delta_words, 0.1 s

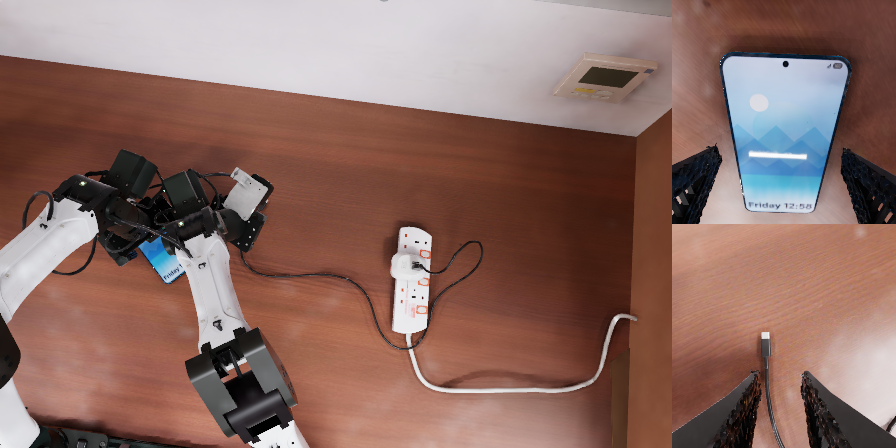R -157 912 257, 34 84 41, 82 -6 -56, 29. L -361 936 219, 1 100 0, 76 -1 64, 86. Camera 963, 0 97 25, 100 0 0

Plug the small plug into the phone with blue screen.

R left 5 up 11 away 10 tipaway 3 cw 3 tipleft 1 open 1 L left 3 down 16 near 1 tipnear 1 tipleft 1 open 1
